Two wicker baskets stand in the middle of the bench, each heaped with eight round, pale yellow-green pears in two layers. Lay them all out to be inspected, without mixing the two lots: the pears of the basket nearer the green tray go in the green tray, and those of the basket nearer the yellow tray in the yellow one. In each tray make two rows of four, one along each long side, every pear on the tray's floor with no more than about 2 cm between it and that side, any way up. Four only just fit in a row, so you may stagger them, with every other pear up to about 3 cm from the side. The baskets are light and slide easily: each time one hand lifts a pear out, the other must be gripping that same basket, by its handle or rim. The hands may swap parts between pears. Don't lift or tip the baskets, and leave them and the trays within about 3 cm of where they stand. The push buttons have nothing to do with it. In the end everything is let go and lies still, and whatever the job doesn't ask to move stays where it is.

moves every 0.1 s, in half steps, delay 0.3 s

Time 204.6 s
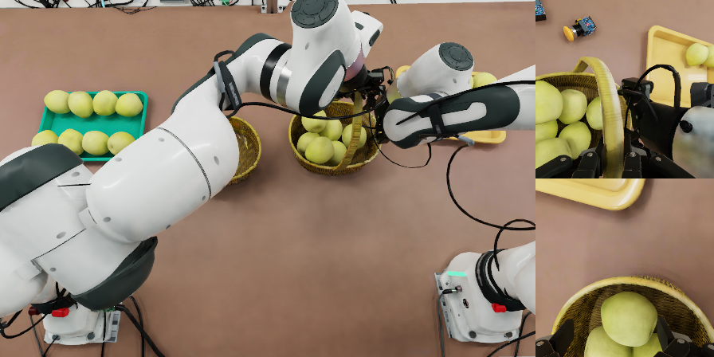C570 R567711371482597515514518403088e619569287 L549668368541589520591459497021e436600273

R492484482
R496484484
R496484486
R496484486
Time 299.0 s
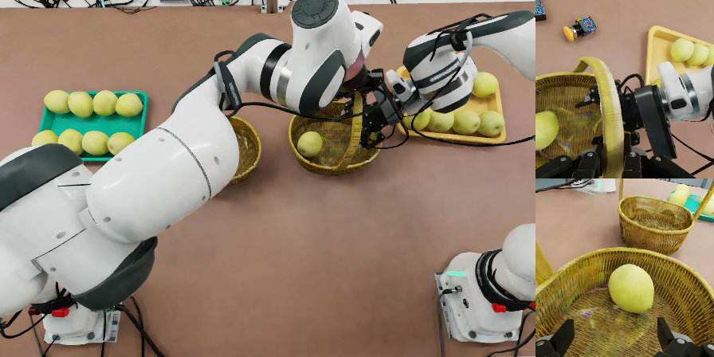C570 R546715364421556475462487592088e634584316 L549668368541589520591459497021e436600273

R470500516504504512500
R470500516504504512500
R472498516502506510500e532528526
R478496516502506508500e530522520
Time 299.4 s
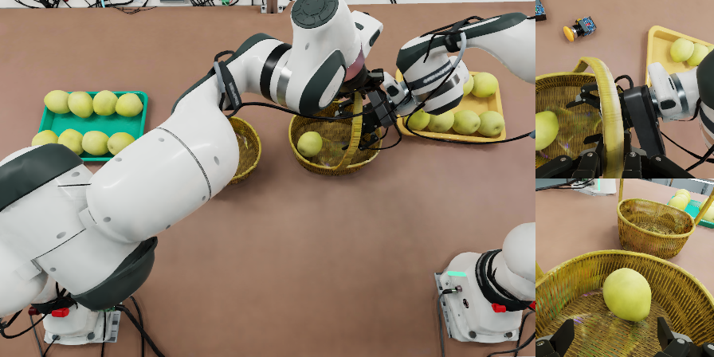C570 R543717364420554475461484591088e635587320 L549668368541589520591459497021e436600273

R482494514500506508500
R490492512500506508500
R494492512500504506500
R494492510500504504500
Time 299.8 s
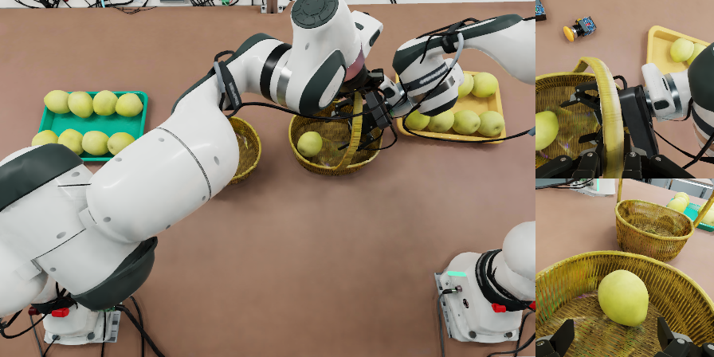C570 R540718365418553476461482590088e637589322 L549668368541589520591459497021e436600273

R492494508
R494496506
R496498502
hold
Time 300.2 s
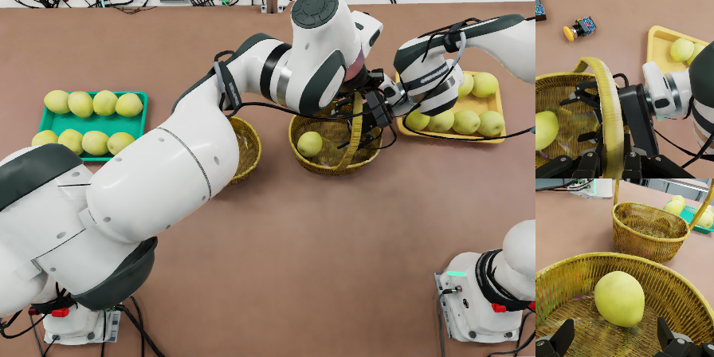C570 R540717366417551477463481591088e639590323 L549668368541589520591459497021e436600273

hold
hold
hold
R484508494502506498500
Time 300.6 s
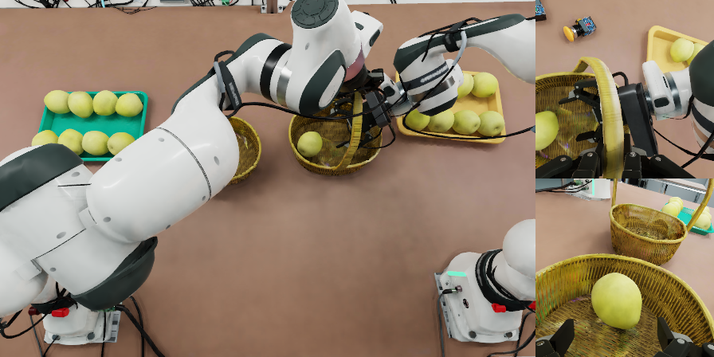C570 R539717366417551477463481591088e640590323 L549668368541589520591459497021e436600273

R468516488504510494500
R450528480504510494500
R442538470502506494500e492532528
R440542468e496544538
R442544474
R450538484
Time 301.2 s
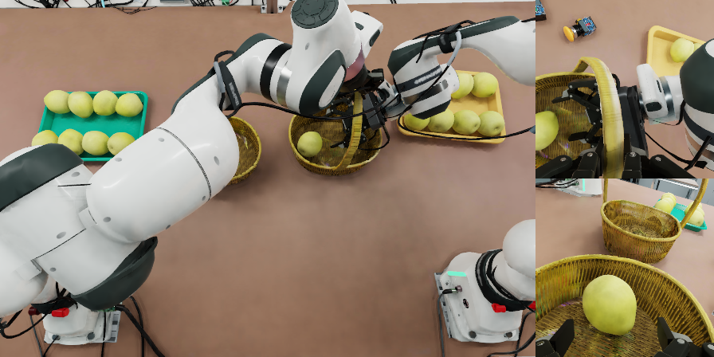C570 R534718366416552483468480592088e639592325 L549668368541589520591459497021e436600273

R456534494
R470522500e506542530
R482514502e508528520
R490506502
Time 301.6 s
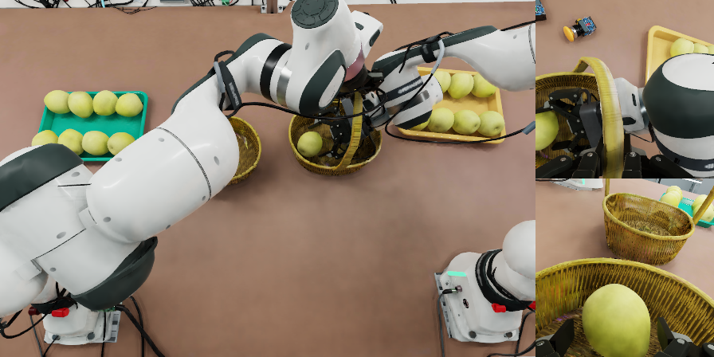C570 R527724362417554483468480593088e638597329 L549668368541589520591459497021e436600273

hold
hold
hold
R502502496502496498460
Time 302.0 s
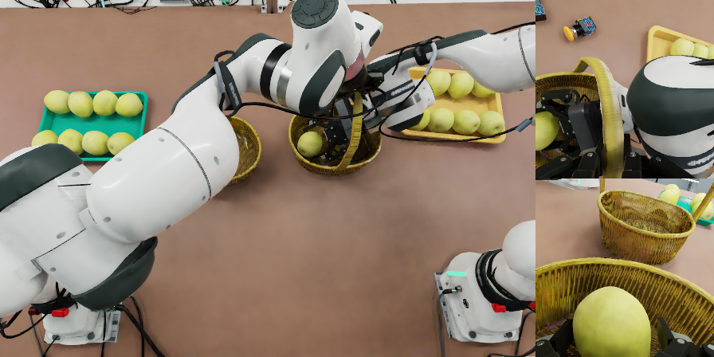C570 R523726362417553484469481593088e638601332 L549668368541589520591459497021e436600273

R502502496502496498460
R500502496500498498460
R500502496500500498460
R500502496498500498460
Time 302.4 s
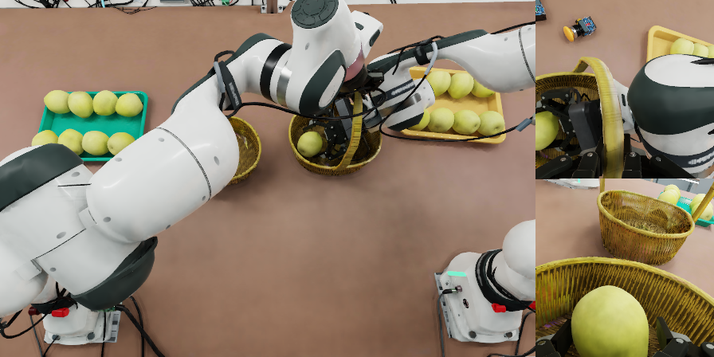C570 R523726363417553484469480593079e639602332 L549668368541589520591459497021e436600273

R500502496498500498460
R502502496498500500460
R502502496
R502502496
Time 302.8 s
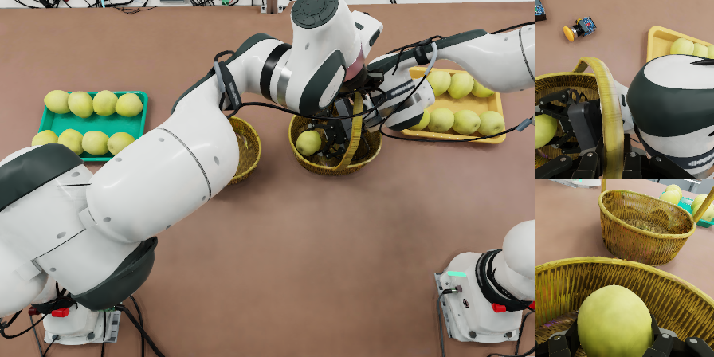C570 R523726363417553483468479592070e639602332 L549668368541589520591459497021e436600273

R502502496
hold
R522490498
R542478498
R566464498e554464466
R586450498e566450452
R598438498
R602432496
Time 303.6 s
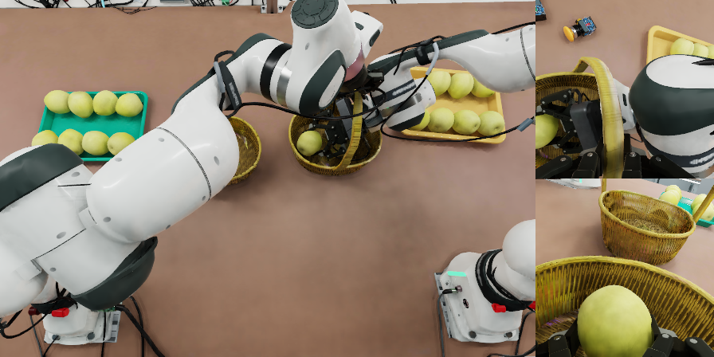C570 R525726363417553483468480593070e641601332 L549668368541589520591459497021e436600273

R580446490
R576448492502496492490e530436434
R576448496502496492490e528438432
R574446500500498494490
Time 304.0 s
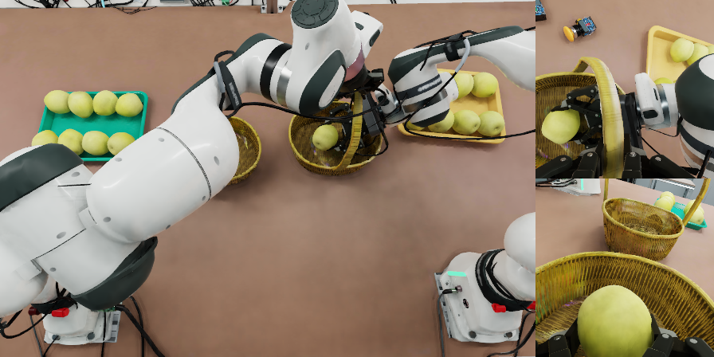C570 R537719365415551484470480593070e651598327 L549668368541589520591459497021e436600273

R584446510
R590448518
R592448524500498492490e508446434
R568458516502496492490e504456446
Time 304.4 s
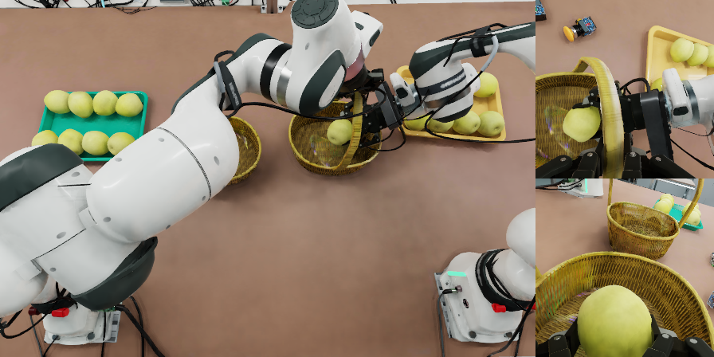C570 R547713366416552484470479593070e657592320 L549668368541589520591459497021e436600273

R566454520502498492490
R564454524500498492490
R574450530500498492490
R560454528500498492490
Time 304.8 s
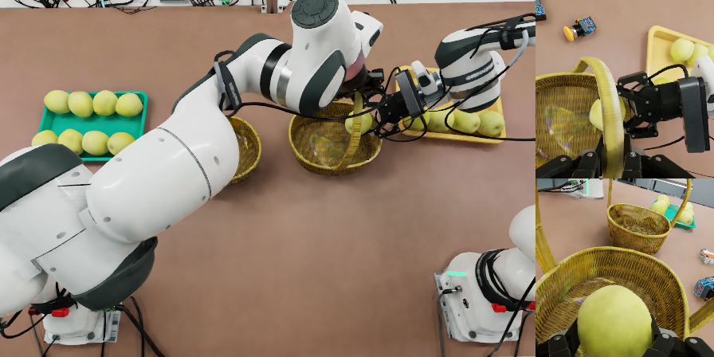C570 R558708370416552484470480593070e661588314 L549668368541589520591459497021e436600273

R562448538502498490490
R562446542502496488490
R568442550500496486490e470464464
R556450542500498488490
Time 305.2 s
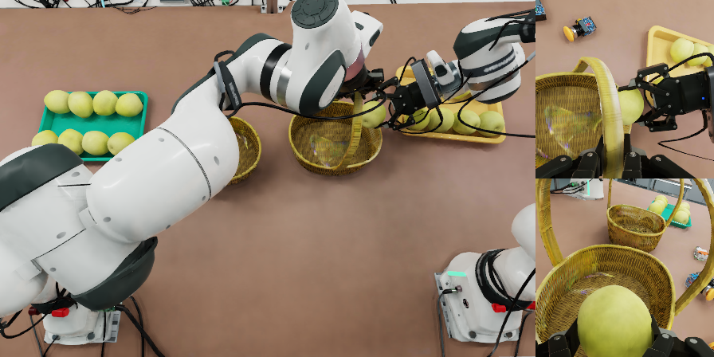C570 R567703374417553484469480593070e662585309 L549668368541589520591459497021e436600273

R562436560500498482490
R568426576500498476490
R568424588500498470490
R562428594500498466490
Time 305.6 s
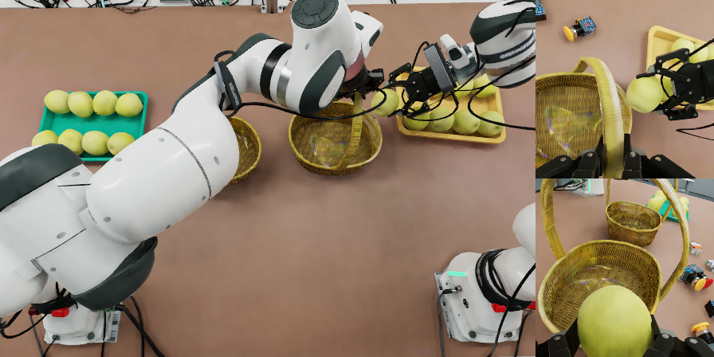C570 R574698380419556483468482593070e661582306 L549668368541589520591459497021e436600273

R548438584500498466490
R548460576500498466490
R556476572500498464490
R566488572500498464490
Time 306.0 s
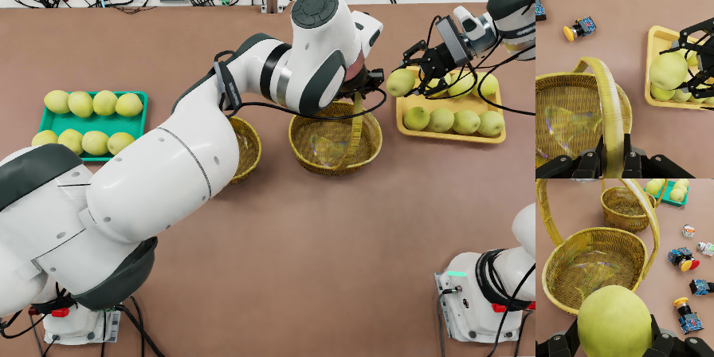C570 R585690392428567482466488593070e659581305 L549668368541589520591459497021e436600273

R572500568500498466490
R572508566498498470490
R570518564498498472490
R548514550496498482490
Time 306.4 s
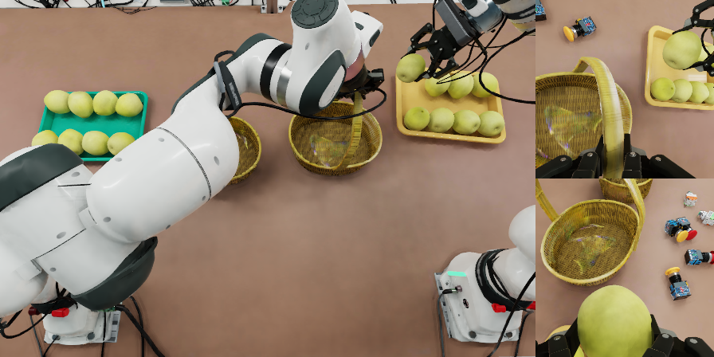C570 R594689402442580482464494593070e655582309 L549668368541589520591459497021e436600273

R546522548496498484490
R550528548496498482490
R544522542496500484490
R534536538496500488490
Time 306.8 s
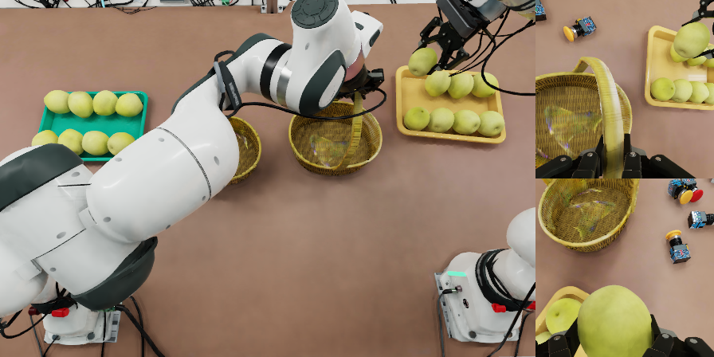C570 R605693409455588482463500593070e654584313 L549668368541589520591459497021e436600273

R528552532498498490490
R522552526498498492490
R512558524
R506556524
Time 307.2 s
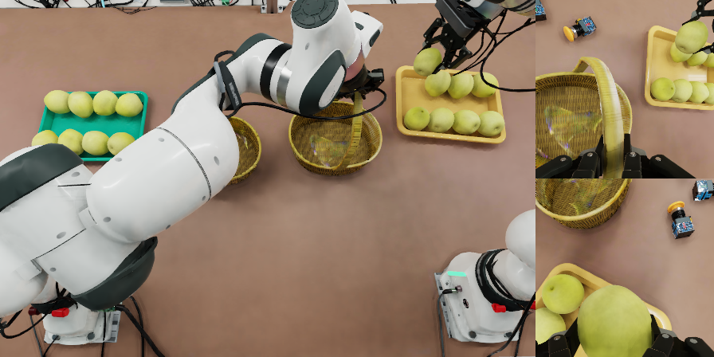C570 R612699414463591481463504593070e655588317 L549668368541589520591459497021e436600273

R502552522
R500544520
R500530520502500498490
R500522518
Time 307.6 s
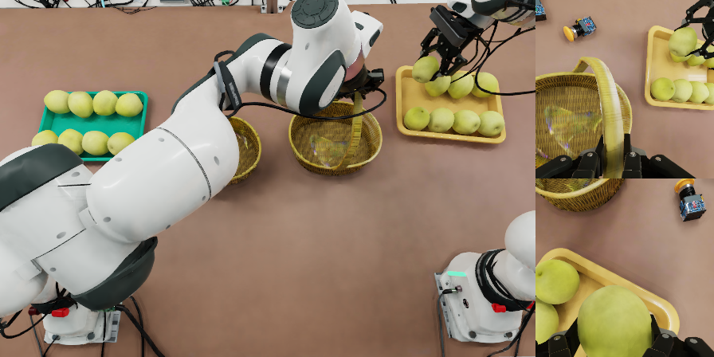C570 R615709414466592480463507593070e656593322 L549668368541589520591459497021e436600273

R500516518
R500512516
R500512516
R502512516
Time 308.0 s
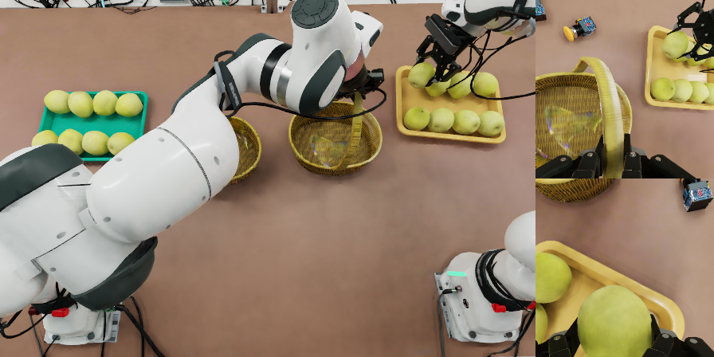C570 R615716415466592480463506593070e656596324 L549668368541589520591459497021e436600273

R502514516
R502512516
R500506516
R500500516
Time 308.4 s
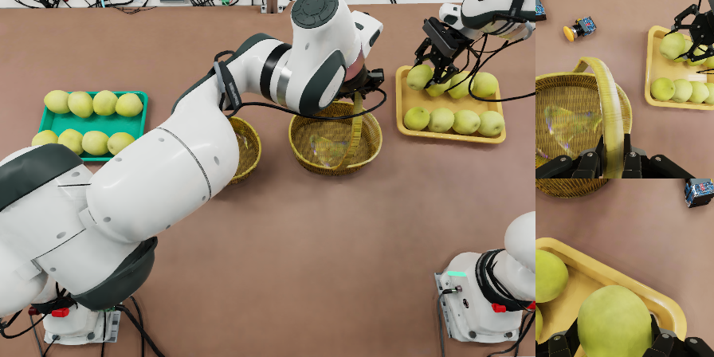C570 R615718415466592480463506593070e656597325 L549668368541589520591459497021e436600273

R500496516
R502494516
R502494514
R500496508
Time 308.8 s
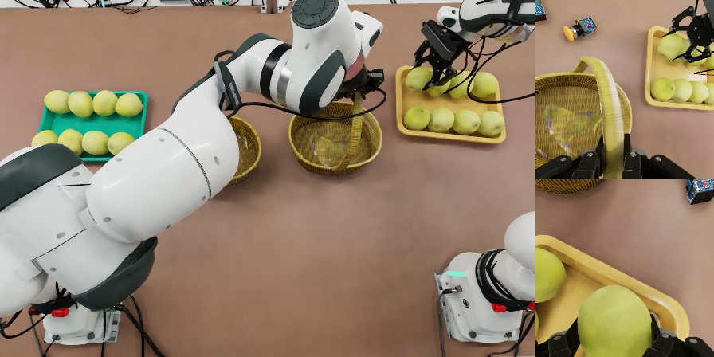C570 R615720415466592480463507593070e657598326 L549668368541589520591459497021e436600273

hold
hold
R500500494
R500500494
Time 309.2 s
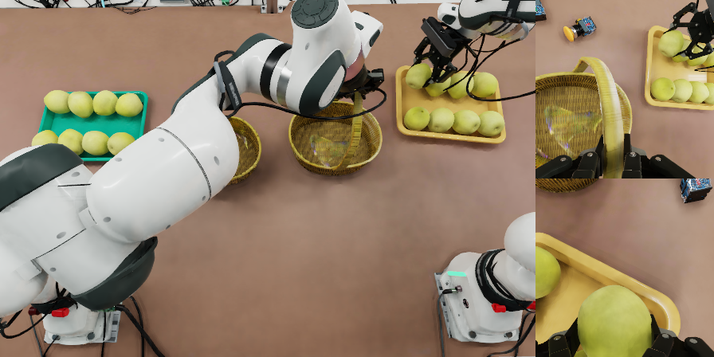C570 R615720417467593482463505593070e656598326 L549668368541589520591459497021e436600273

R500500496
hold
hold
hold
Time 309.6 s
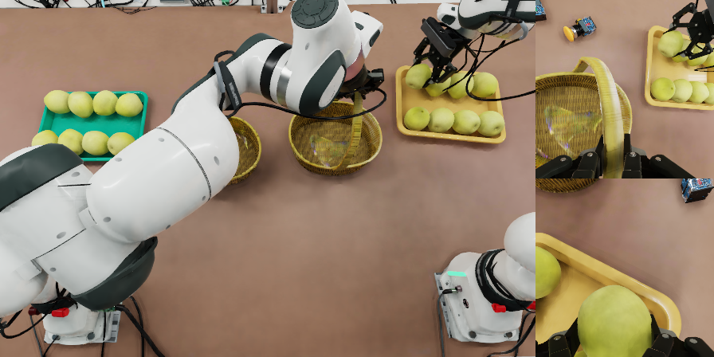C570 R615720417467592481463506593070e656599326 L549668368541589520591459497021e436600273

R500506500496500504490 L500502500500498500540
R500516502492500508490 L500502500500498500540
R500528506490500510490 L500502500500498500540
R500540510490500512490 L500498502502500498540
R498542510494498512490 L500486504502500498540
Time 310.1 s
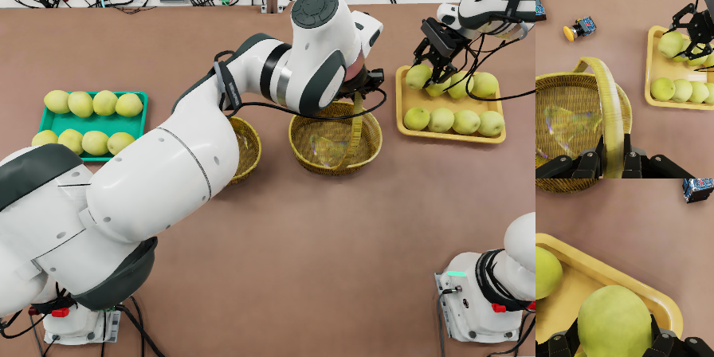C570 R615720417467592480463507593070e656599327 L549668368541589520591459497025e436600273

R494538510496498508490 L502478504502500496534
R496526508500496506490 L492458498500500496522
R498512504502496504490 L482440492500500496509
R498502504502494502490 L470424482
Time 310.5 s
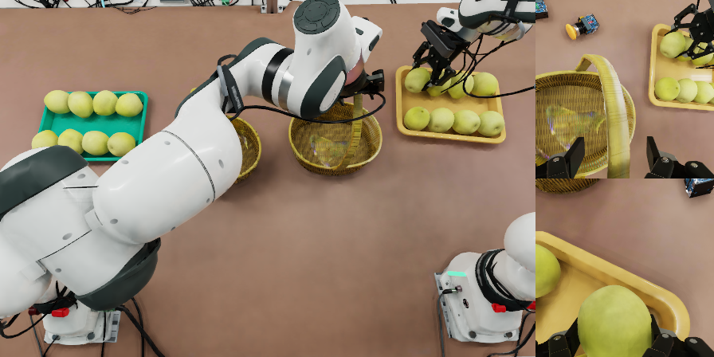C570 R615725417463590475464511593070e658604330 L549671368540589520592460497073e437601273

R498498504504494502490 L458420472
R498498502504494502490 L436428460
R498500502504494502490 L418438450494502502500
L418454448492502502500
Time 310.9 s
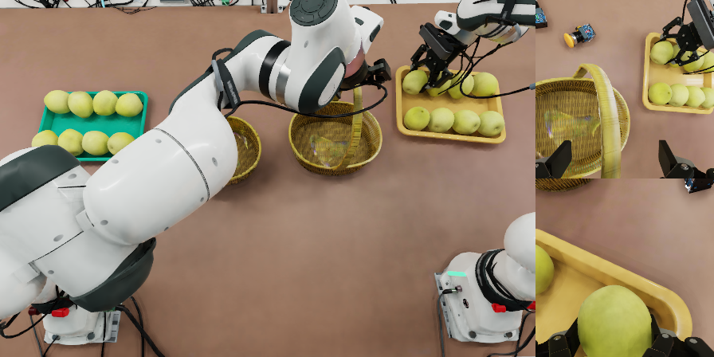C570 R615727417462589475464511593070e658607331 L549664369542588523591458497089e435599272

R500500502502498502519 L410472438492502502500
R498498502500500502519 L404488432492502502500
R498498502500500500519 L400498428492502502500
R498498502500502500513 L422506438492502500500
